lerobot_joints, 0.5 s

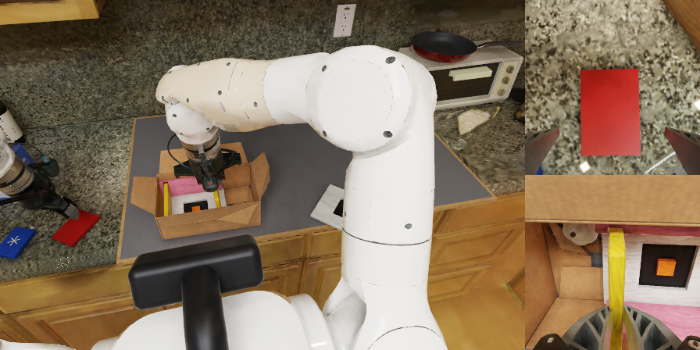R joints 57 -84 -49 -92 25 -34 53, 461 -27 165, 26 -7 -96, -2 100 -8, 10. L joints -47 -45 71 -75 -86 43 -44, 509 359 82, 21 -15 -97, -56 -83 1, 84. Camera -118 -31 735, 71 -14 -69, -19 -98 0
{"right_j1.pos": 57.5, "right_j2.pos": -84.3, "right_j3.pos": -48.8, "right_j4.pos": -91.8, "right_j5.pos": 24.8, "right_j6.pos": -34.0, "right_j7.pos": 52.7, "right_grip.pos": 11, "left_j1.pos": -46.7, "left_j2.pos": -45.4, "left_j3.pos": 71.2, "left_j4.pos": -75.0, "left_j5.pos": -86.1, "left_j6.pos": 43.4, "left_j7.pos": -44.0, "left_grip.pos": 99}

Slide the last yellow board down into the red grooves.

{"right_j1.pos": 57.4, "right_j2.pos": -78.9, "right_j3.pos": -49.7, "right_j4.pos": -95.5, "right_j5.pos": 21.3, "right_j6.pos": -32.7, "right_j7.pos": 47.9, "right_grip.pos": 0, "left_j1.pos": -46.7, "left_j2.pos": -45.4, "left_j3.pos": 71.2, "left_j4.pos": -75.0, "left_j5.pos": -86.1, "left_j6.pos": 43.4, "left_j7.pos": -44.0, "left_grip.pos": 100}
